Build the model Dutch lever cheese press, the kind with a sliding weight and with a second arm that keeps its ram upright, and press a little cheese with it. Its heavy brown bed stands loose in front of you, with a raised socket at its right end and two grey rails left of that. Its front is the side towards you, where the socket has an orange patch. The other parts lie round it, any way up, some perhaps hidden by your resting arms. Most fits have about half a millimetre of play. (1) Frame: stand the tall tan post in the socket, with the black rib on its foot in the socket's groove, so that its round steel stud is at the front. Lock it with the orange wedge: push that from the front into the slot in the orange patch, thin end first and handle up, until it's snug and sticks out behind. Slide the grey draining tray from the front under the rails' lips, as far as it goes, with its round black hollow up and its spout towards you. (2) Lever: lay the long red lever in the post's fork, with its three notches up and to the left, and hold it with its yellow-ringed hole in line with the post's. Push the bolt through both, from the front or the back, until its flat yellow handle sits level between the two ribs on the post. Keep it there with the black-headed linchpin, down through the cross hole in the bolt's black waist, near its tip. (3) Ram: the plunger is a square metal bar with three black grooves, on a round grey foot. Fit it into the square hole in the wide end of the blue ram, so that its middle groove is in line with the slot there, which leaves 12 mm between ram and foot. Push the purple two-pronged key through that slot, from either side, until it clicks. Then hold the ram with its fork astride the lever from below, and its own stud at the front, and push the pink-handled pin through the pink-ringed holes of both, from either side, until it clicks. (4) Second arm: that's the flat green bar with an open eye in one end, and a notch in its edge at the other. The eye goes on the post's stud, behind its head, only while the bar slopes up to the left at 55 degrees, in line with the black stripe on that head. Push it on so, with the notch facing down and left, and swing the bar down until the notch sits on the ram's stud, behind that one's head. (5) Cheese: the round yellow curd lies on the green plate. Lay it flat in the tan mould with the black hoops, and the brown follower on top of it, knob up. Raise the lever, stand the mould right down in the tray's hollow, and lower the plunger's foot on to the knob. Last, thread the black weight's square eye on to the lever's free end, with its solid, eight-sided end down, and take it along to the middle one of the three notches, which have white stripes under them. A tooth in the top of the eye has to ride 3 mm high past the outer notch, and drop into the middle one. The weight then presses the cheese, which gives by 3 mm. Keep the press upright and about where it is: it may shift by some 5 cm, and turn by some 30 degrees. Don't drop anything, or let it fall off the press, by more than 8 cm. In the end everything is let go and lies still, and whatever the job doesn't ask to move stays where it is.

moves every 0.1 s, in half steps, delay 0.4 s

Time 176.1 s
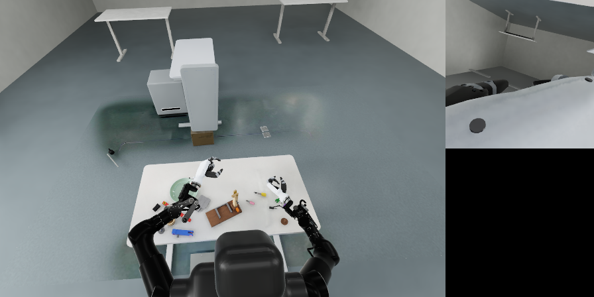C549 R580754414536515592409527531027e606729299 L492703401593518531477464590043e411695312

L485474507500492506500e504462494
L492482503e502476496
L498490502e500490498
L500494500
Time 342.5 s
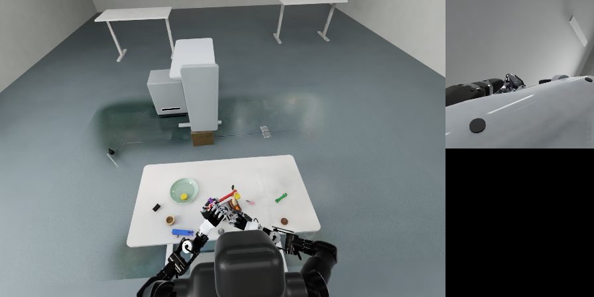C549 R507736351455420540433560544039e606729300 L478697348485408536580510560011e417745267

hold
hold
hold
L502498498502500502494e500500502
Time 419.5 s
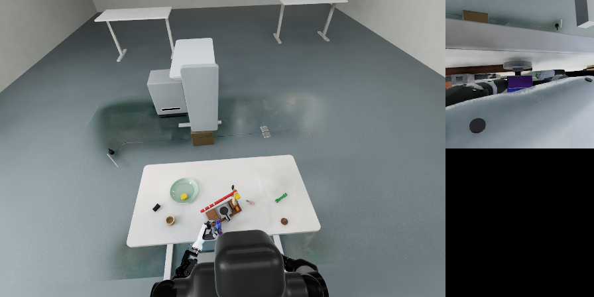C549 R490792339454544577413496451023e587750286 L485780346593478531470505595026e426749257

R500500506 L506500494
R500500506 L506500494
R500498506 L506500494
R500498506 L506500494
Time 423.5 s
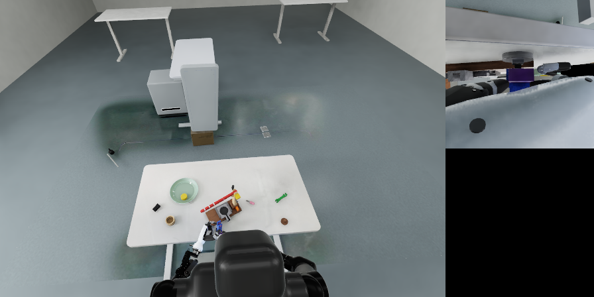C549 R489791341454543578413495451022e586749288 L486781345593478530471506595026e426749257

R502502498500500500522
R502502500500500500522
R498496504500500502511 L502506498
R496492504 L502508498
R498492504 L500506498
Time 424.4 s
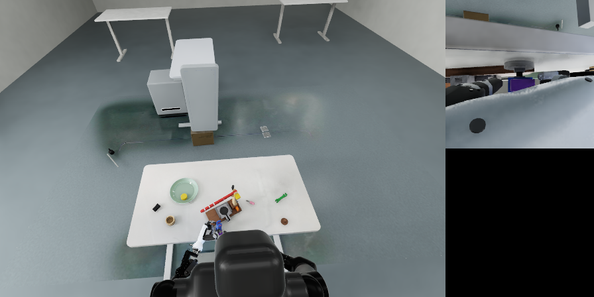C549 R490792341454544577413496451041e586749288 L486780345593478530470505595026e426749257

R509496489
R513496485
R513496485
R511498489
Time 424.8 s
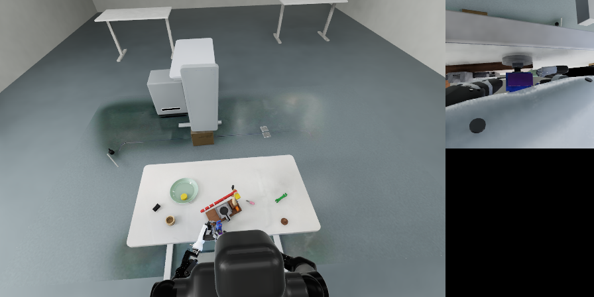C549 R489791341454543577413495451042e587749288 L486780345593478530470506595026e426749257

R509500491
R509498491
R509498489
R509498491
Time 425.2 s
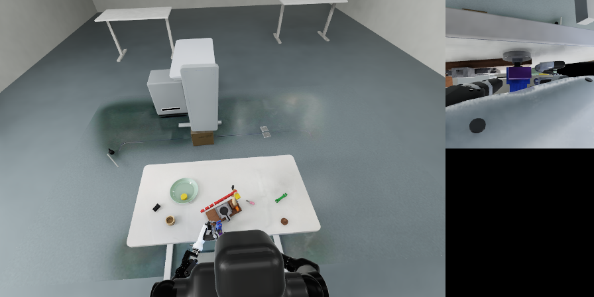C549 R491789338454543577413495451042e589749286 L486780345593478530470506595026e426749257

R509500491
R507500492
R504502494 L500496500
R502502496 L500494500
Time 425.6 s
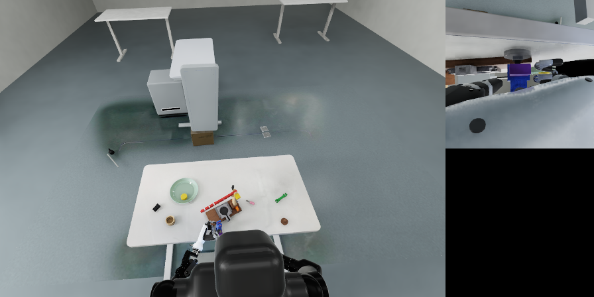C549 R492788337454543577413495451042e591748285 L486780345593478530470506595026e426749257

R502504498 L500492500
R502504498 L498492500
R502504498 L498494500
R502504498 L498494500
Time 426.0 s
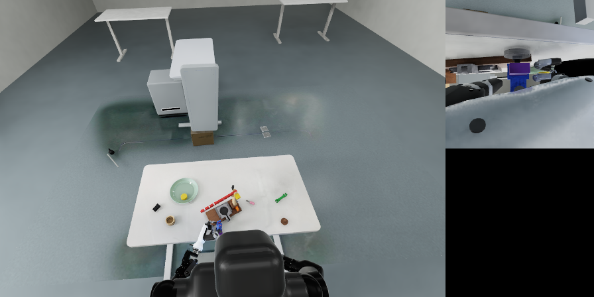C549 R492788336454543577413495451042e592748284 L486780345593478530471506595026e426749257

L498492500
L498492500
L496492500
Re497504490 L498494500
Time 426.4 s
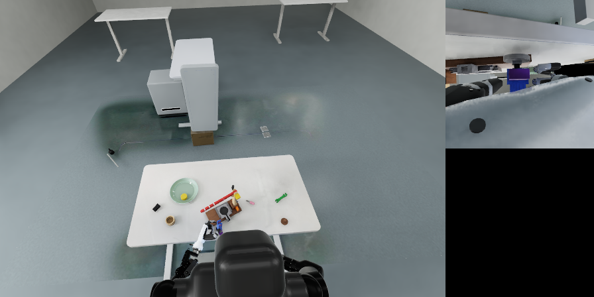C549 R493788336454543577413495451042e592748284 L486778345593478530471506595026e425749256

Re497504490
hold
hold
hold
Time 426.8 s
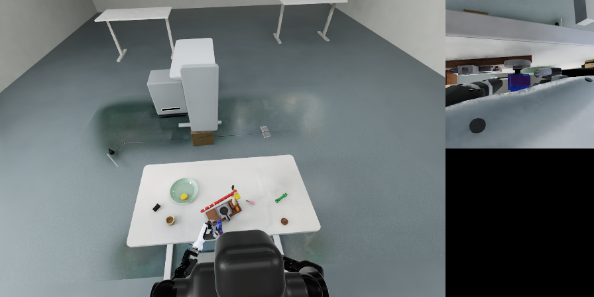C549 R493788336454544577413495451042e592748284 L486776345593478530471506595026e425748256

hold
hold
hold
hold
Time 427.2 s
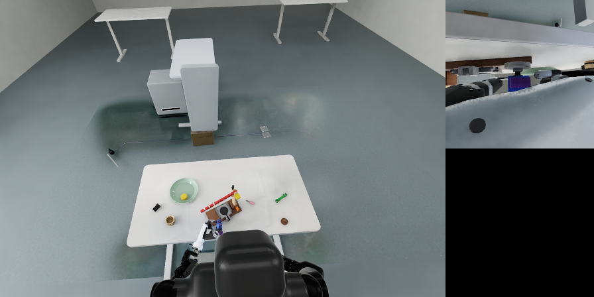C549 R493788335454544577413495451042e592749283 L486776345593478530471506595026e424748256

R512496503502500498500 L490492501
R522490504502502496500 L482482503
R530490506502504494500 L478480502500498502490
R530490504502504496500 L478480500
R530490506504504496500 L476480502502498502490
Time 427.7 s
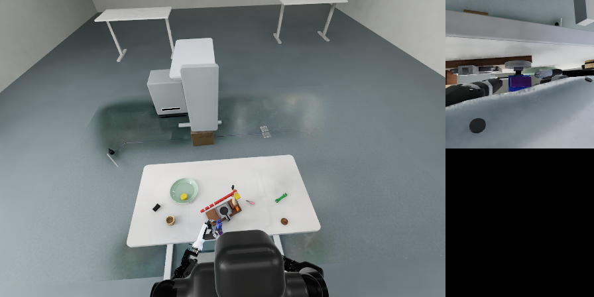C549 R493788335454544577413495451042e592748283 L486776345593478530471506595026e424748255

R522494504 L482486503
R521496508502502496500 L482488503
R525494512502502496500 L478486504502498502490
R527492516502504496500 L476486504e495496488
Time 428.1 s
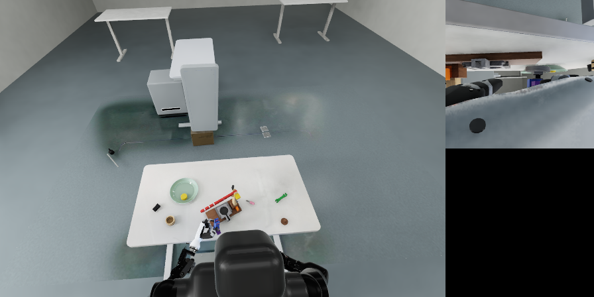C549 R498786336457543579412499453042e596747282 L482772346593479530470505595026e420746254

R527492516502504494500 L476486504502498502490e497496486
R527492514504504494500 L480486501
R527494514504504496500 L478484502502498502490
R527494514502502496500 L476486504
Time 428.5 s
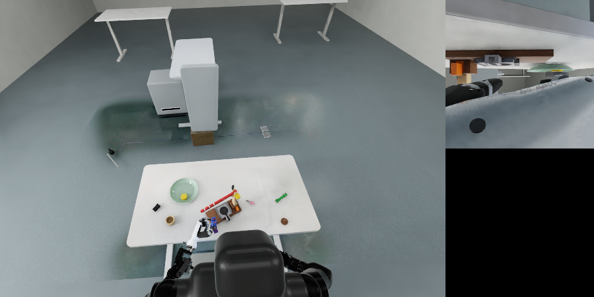C549 R502785338459543581411502454042e599745281 L478769347593480531469503595026e418745253

R525492514502502496500 L478488504502498502490
R525492516504504494500 L478486504
R525492516504504496500 L475486506502498502490
R525494516502504496500 L475486506502496502490e499496490
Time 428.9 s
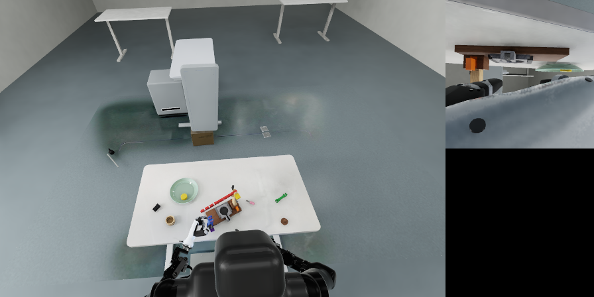C549 R507784341463542583410506457042e602743281 L474766347593481532468501595026e416744251

R525494516502504496500 L475486506502496502490e501498488
R525492516504502496500 L480488503502498502490
R525492518504502494500 L478486504
R525492518504504494500 L475486506502498502490
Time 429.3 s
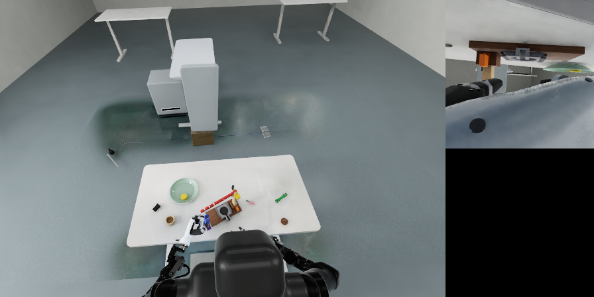C549 R512782344466542584409509459042e605741281 L469763349593482533466499594026e413742250

R525490518502504496500 L475486506504498502490
R525492518502504496500 L475488506504498502490
R525492518504502496500 L475486506504498502490
R525492518504502496500 L475486506502496502490
